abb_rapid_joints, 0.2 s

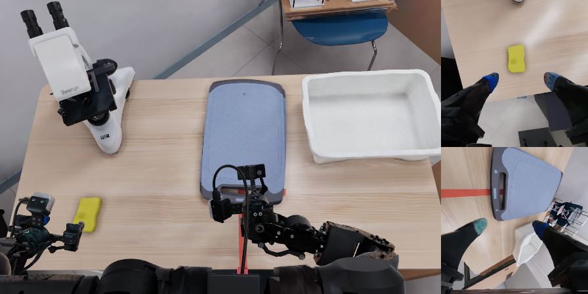R joints 23 23 -67 113 -3 24 -87, 244 -28 157, 53 2 -85, 85 8 53, 93. L joints 38 -93 30 70 -83 -25 -14, 188 434 129, 52 -9 -85, -18 -98 0, 85. Camera -3 1 994, 40 5 -91, -1 -100 -6
T_ROB_R: MoveAbsJ [23.1,23.3,-67.1,112.6,-2.9,24.5,-86.6], vmax, fine, tool0;
T_ROB_R: g_MoveTo 92.7;
T_ROB_L: MoveAbsJ [37.6,-93.5,29.5,70.0,-83.1,-25.0,-13.7], vmax, fine, tool0;
T_ROB_L: g_MoveTo 85.0;

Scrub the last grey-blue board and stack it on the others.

T_ROB_R: MoveAbsJ [22.3,24.5,-67.5,115.1,-5.0,23.2,-87.7], vmax, fine, tool0;
T_ROB_R: g_MoveTo 92.8;
T_ROB_L: g_MoveTo 85.2;
